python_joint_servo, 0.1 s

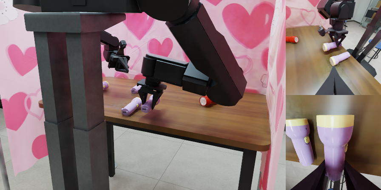R joints -38 21 84 -118 -43 -88 87, 268 -43 48, 2 17 -99, 3 -99 -17, 35. L joints 78 -31 -110 63 9 -68 65, 402 124 147, -52 -79 -33, -85 52 10, 0. Camera -569 -399 377, 87 40 -30, 42 -91 0
right.servo_j([-0.659, 0.363, 1.459, -2.062, -0.748, -1.542, 1.511])
right.gripper.move(0.035)
left.servo_j([1.365, -0.543, -1.921, 1.103, 0.154, -1.191, 1.134])
left.gripper.move(0.000)

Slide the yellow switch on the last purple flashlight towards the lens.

right.servo_j([-0.614, 0.352, 1.437, -2.023, -0.750, -1.521, 1.488])
right.gripper.move(0.020)
left.servo_j([1.364, -0.540, -1.920, 1.102, 0.157, -1.190, 1.135])
